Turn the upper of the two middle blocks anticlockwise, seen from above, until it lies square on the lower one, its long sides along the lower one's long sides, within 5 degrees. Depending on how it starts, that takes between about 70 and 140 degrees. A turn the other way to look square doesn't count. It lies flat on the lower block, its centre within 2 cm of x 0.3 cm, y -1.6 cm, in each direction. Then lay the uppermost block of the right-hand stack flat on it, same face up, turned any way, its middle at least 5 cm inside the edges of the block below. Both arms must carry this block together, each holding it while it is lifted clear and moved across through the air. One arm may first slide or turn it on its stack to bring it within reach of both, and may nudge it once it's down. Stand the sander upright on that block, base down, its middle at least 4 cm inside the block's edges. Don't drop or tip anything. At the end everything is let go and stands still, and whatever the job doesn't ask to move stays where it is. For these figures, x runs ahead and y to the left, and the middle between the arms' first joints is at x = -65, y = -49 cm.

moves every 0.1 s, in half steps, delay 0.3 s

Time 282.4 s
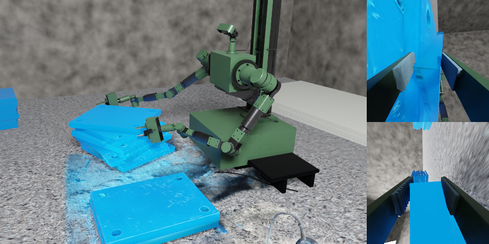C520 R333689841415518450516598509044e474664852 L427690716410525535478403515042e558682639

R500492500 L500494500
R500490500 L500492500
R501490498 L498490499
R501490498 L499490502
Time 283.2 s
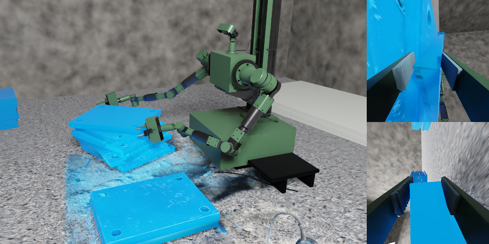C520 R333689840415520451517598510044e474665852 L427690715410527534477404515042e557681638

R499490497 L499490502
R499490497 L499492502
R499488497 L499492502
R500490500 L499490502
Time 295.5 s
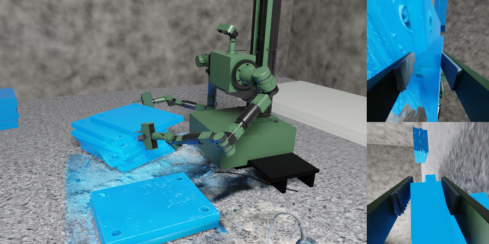C520 R399690853402520493520598503045e551692842 L429690699433528569484404523042e544652599

R519494488497504501490 L501494481500504500490
R517492489 L501496481
R517492487497504501490 L501496481499504502490e504494489
R517492489 L501496481
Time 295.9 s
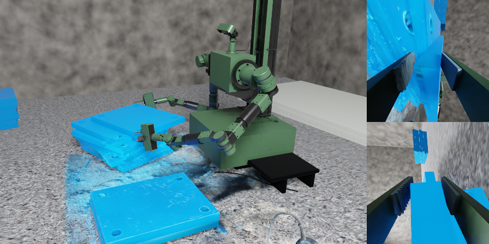C520 R403690851402521495520598503045e555692837 L430690696435528571485404524042e543650597

R511492493 L498496487
R508492495499504504490 L500496489
R511492493 L501496485502502501490
R509492493 L500496487
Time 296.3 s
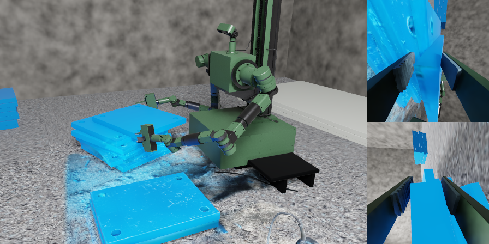C520 R406690848402521496521598502045e558692833 L430690694436528572486404524042e544648595

R507492494 L498494489
R508492495 L498496487
R507492494499502502490 L500496489
R507492494e504500482 L500494489500502500490
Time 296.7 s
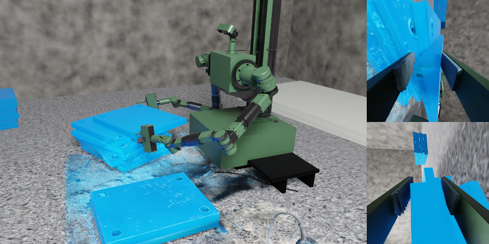C520 R408690847402520497520598502044e560692831 L431690692437527573486404524042e544648594

R507492494 L500496489e496486492
R503492497 L498496493
R503492499499502502490 L496494492
R505492498 L499496491
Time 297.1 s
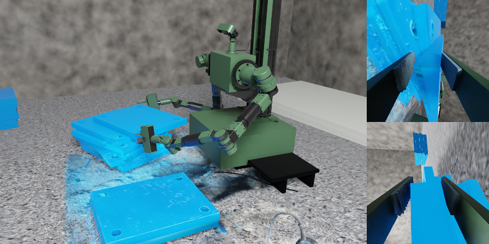C520 R410690846402520498520598501044e561692829 L431690690438528573486404525042e544647593

R503494497 L498496493
R503492499 L498494493
R501494498 L498498493
R500498500 L498502495
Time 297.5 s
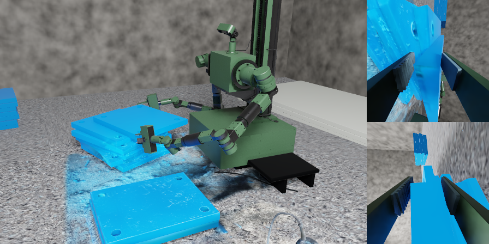C520 R410690845402520498520598501044e562691827 L431690690438528573486404525042e544646593

R500500500 L499502497
R500502500 L498504495
R500502500 L498506495
R500504500 L498508495
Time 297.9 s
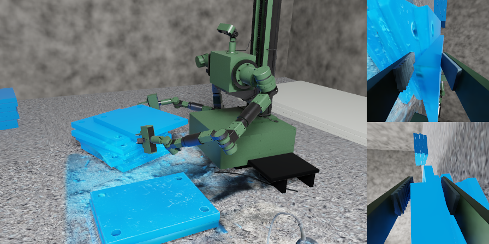C520 R411690845402519499519598501044e563691828 L431690690438527574487404524042e544646593

R500506500 L498508495
R500506500 L498508495
R500506500 L498508495
R500504500 L498508495
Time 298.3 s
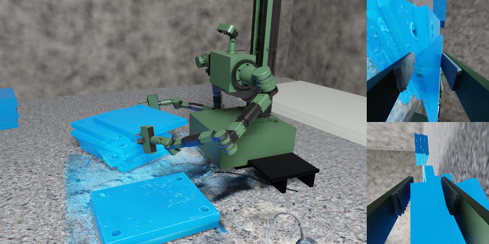C520 R411689845402518499518598501044e563691829 L431690690438526574487404523042e545647593

L498508495
L498506495
L498504495
L498504493
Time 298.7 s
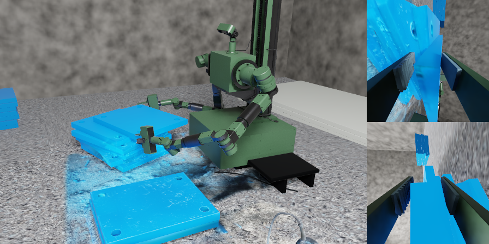C520 R410689845402517499517598501043e563691829 L431690690438525574488403523041e545648594

L499506496
L499506496
L498504493
L498504495
L498506495
L498506495
L498506493
L498504493
L498504495
R500502500498502499528 L498506495500500500530
R500502500498502499528 L498506495500500500530
R500500500500500500521 L498504495501498498523
